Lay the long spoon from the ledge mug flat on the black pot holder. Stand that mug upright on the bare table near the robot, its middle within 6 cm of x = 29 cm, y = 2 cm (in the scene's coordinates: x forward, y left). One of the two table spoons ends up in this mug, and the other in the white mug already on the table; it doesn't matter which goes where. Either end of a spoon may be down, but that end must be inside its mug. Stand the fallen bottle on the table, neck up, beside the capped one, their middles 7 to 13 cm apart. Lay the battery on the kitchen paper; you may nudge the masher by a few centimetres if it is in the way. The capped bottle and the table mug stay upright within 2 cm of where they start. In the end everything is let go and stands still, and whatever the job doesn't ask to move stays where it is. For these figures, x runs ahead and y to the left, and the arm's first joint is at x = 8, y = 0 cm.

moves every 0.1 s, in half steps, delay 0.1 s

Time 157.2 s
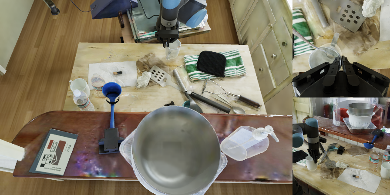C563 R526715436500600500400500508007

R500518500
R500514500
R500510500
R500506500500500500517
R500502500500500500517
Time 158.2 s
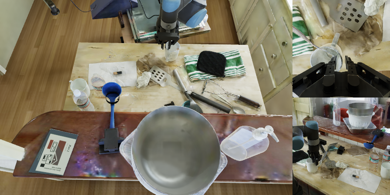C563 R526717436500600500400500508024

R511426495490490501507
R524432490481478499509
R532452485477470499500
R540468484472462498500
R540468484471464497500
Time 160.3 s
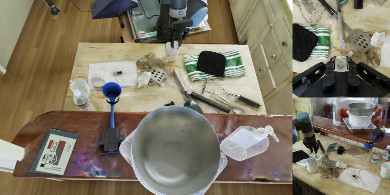C563 R538703425506596474402500479028

R503504478
R502500487500502500473
R500498493500502500473
R499496497500500500474
R499496497499500502489
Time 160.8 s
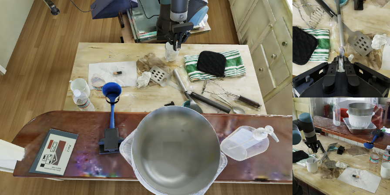C563 R539704422506596474402501480010

R499496497499500502491
R498496499499500502491
R498498499500500500491
hold
hold
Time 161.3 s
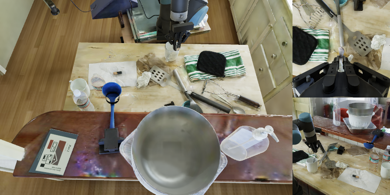C563 R539704421505596474402500480009

hold
hold
R501488496
R501476491
R503444481
R505422472
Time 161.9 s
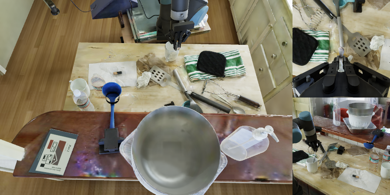C563 R539701420505596474402500480009

R506396463
R507390461
R516386462504498501491
R526390465507498500491
R552412477515496503491
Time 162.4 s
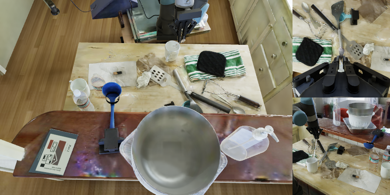C563 R541677412505597475402500479009

R570432489519496503491
R562462498518494505491
R542474499512496503491
R517492500
R509496501
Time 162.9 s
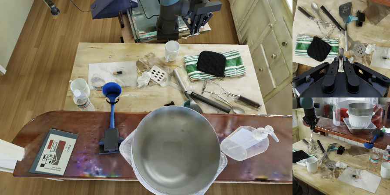C563 R552665410503599486403500476009

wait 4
R503506499503500499491
R513518492510498499491
R528534483521496497491
R547554474532494500491
R563572470540492501491
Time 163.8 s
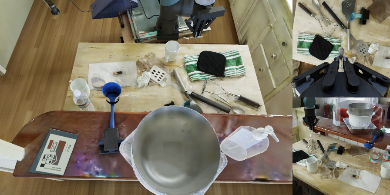C563 R556668408504600494403503474009

R579592472547488505491
R591608477552486509491
R601620486553484514491
R605628498551484520491
R606634511549482524491
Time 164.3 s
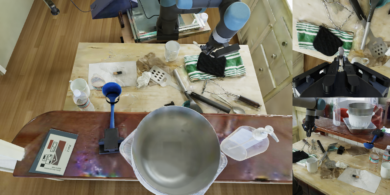C563 R578694403494593536406508466009

R597634524545482526491
R587624532540482527491
R570608535531484526491
R554584531523488520491
R532554521514492512491
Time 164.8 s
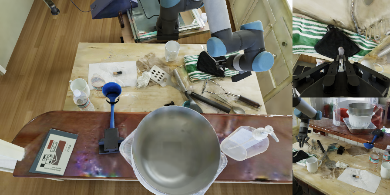C563 R595718409473577558410501456009

R515524510507496504491
R503506502
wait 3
R500508500
R500514500
R500520500
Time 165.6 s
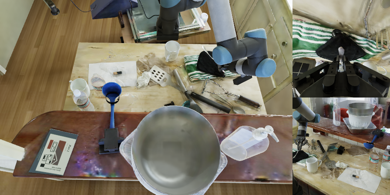C563 R598723411469574560411500454009

R499522502
R499522502
R498520503
R498512503502500501519
R498506503502500501519
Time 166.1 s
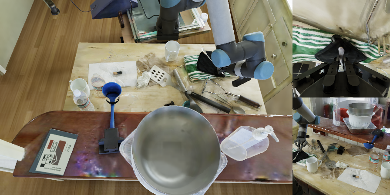C563 R598727411469574560411500454009

R499502502502500501519
R499502502500500500510
R500494500497500498500
R502488497493498496500
R505468489485494490500
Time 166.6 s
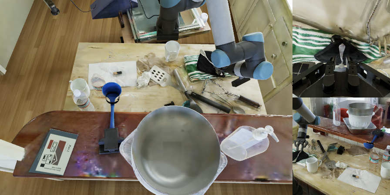C563 R598727411469574560411500454028

R507456483478492485500
R506446473472490481500
R507448464472490481500
R508452460472488481500
R507456457473490482500
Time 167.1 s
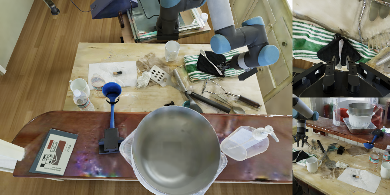C563 R600717404476588541415502447028

R505468467480492487500
R501476477487496491500
R500488493493498496500
R499494497
hold
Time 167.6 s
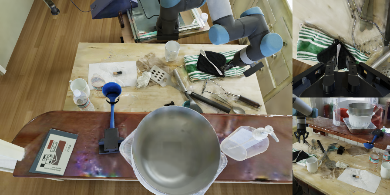C563 R601713399481593531418502444028

hold
hold
R506504480498498496500
R520522427486494488500
R537544359476490479500
R546558309463486473500
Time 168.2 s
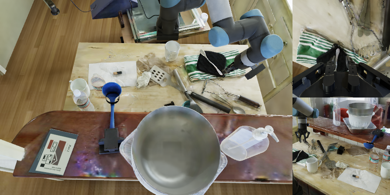C563 R603715391484595526419503442028

R545560297460486473500
R534552320464486478500
R521536376476490486500
R509518441490494493500
R501506484
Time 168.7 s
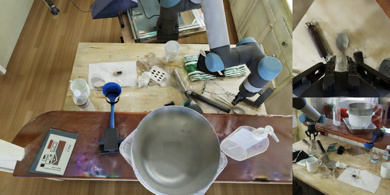C563 R611725355500600500425500433028

hold
hold
hold
R500510500
R500518500
R499526502
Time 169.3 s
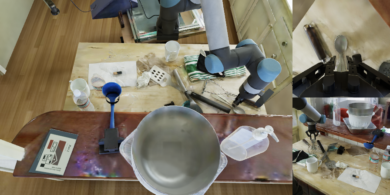C563 R611726353500600500426500433028

R499528502500502500500
R499530504
R499532504
R498530503
R498528503
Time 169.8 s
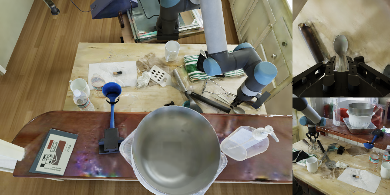C563 R611732354500600500425500434028

R502520501
R503516499
R503510499
R502506501
R502502501500500500472
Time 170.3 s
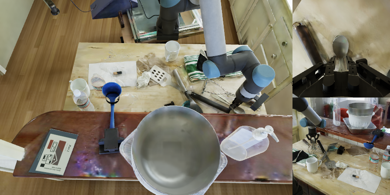C563 R611735353500600500425500434028

R501502503500500500472
R501502503500500500473
R501502503500500500484
R501502503500500500484
R501502503500500500484
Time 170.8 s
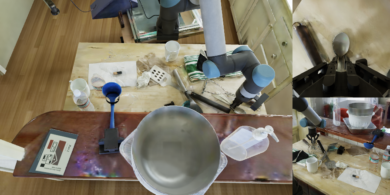C563 R611735353500600499425500434016

hold
R501502503
R501502503
R501502503
R502496501498500499490
R503488499496500495490
R510476492488500489490
R517468482482500483490
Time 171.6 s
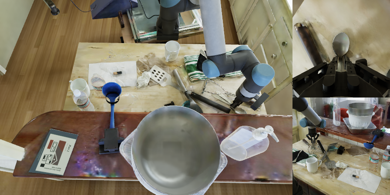C563 R612734353502600498425500434016

R521462476477500480490
R522458474476500479490
R521454476474500478490
R520450475471500475490
R516444477470500473490
